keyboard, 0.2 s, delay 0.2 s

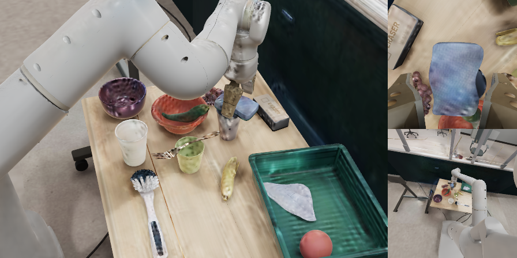R 122 850 1027, 0 100 1, -53 1 -85, 107. Camera 971, 0 68 73, 100 0 0

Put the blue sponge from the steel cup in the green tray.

> w1 x76
